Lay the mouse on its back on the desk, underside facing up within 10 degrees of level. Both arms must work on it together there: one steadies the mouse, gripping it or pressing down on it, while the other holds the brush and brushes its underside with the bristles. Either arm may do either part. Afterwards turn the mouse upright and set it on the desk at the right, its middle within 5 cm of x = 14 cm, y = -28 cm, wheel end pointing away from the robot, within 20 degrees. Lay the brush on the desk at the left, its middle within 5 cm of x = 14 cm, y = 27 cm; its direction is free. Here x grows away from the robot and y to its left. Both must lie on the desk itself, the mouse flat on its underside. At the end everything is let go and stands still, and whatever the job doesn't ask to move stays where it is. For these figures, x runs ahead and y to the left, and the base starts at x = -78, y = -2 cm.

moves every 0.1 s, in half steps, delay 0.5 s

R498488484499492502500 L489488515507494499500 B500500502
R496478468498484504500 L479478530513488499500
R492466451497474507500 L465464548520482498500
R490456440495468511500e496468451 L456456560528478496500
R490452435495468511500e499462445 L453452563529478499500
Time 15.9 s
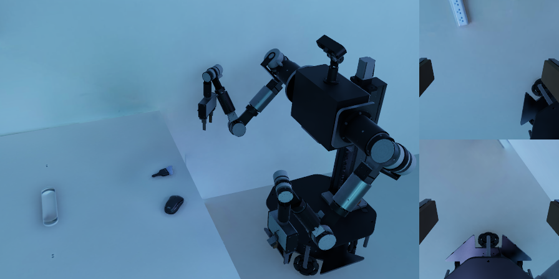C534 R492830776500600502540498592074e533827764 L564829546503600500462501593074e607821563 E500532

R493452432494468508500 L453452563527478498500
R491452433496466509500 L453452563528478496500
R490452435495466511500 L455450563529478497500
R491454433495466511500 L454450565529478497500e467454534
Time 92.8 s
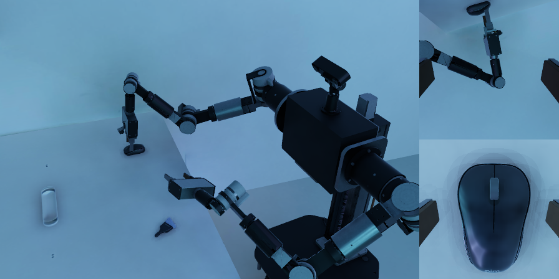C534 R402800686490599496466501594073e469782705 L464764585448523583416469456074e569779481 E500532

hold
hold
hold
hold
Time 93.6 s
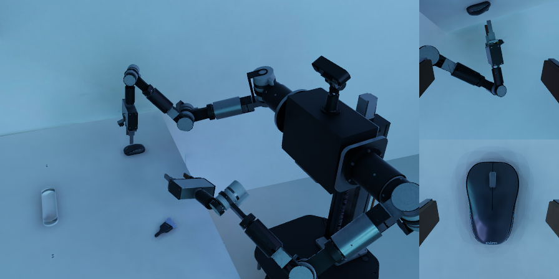C534 R403792687490599496466500594073e467777702 L464764585448523583416469456074e569779481 E500532

hold
hold
hold
hold
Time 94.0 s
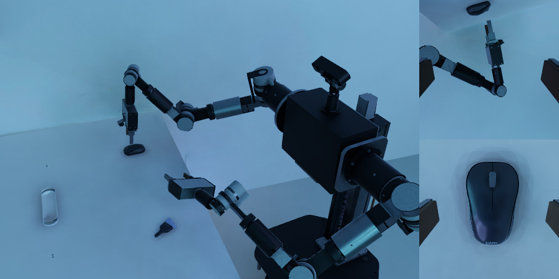C534 R403792687490599496466500594073e467777702 L464764585448523583416469456074e569779481 E500532

done
